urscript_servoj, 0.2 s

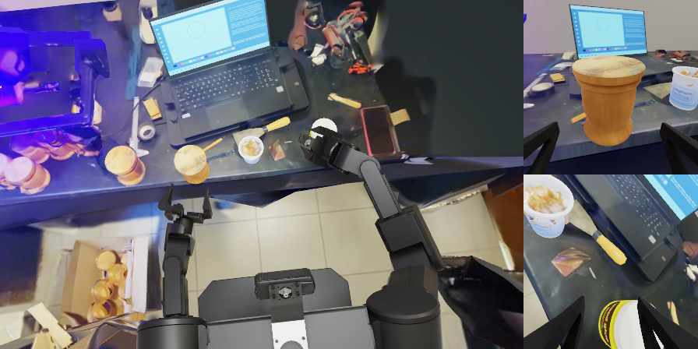R joints -24 24 21 -88 -9 40 40, 511 -137 114, 62 46 -63, 77 -49 41, 52. L joints -10 -10 1 91 9 -13 6, 413 221 65, 98 -21 -5, -21 -98 1, 99. Camera 70 29 1252, 29 -2 -96, -10 -99 -1
servoj([-0.4135, 0.4176, 0.3652, -1.5446, -0.1610, 0.7024, 0.7063]) # right
rq_move(123) # right
servoj([-0.1792, -0.1821, 0.0196, 1.5965, 0.1621, -0.2293, 0.1063]) # left
rq_move(2) # left

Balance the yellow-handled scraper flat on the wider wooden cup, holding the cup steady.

servoj([-0.5498, 0.4236, 0.4497, -1.4284, -0.1472, 0.8335, 0.6801]) # right
rq_move(144) # right
servoj([-0.1741, -0.1848, 0.0187, 1.5912, 0.1585, -0.2291, 0.1040]) # left
